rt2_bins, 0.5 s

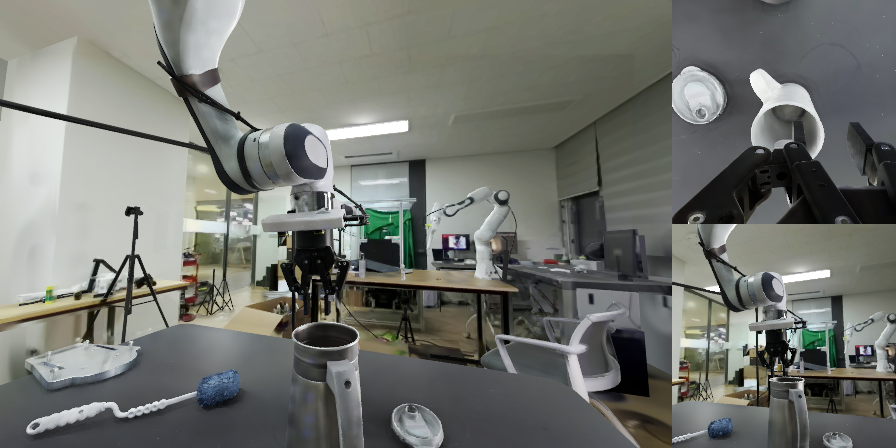R 593 -56 218, 2 -5 -100, -21 98 -5, 37. Camera 190 -279 344, 91 42 8, 42 -91 1

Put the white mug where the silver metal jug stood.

0 139 133 109 127 129 143 149
